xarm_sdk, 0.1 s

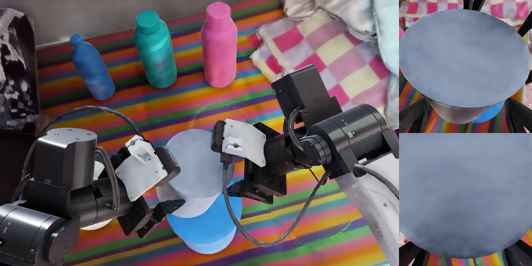R 227 -7 321, 3 70 -72, 100 -6 -2, 70. L 197 101 343, 45 -60 -67, -83 -55 -6, 76. Camera 1 0 880, 47 8 -88, 3 -100 -7
right.set_servo_cartesian([226.8, -6.8, 321.2, -178.8, -44.2, 85.9])
right.set_gripper_position(607)
left.set_servo_cartesian([197.2, 101.2, 343.4, -174.5, -47.9, -60.5])
left.set_gripper_position(659)

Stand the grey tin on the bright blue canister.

right.set_servo_cartesian([204.6, -4.2, 325.1, -178.5, -49.1, 88.6])
right.set_gripper_position(601)
left.set_servo_cartesian([178.9, 85.3, 325.9, -180.3, -49.3, -57.5])
left.set_gripper_position(654)
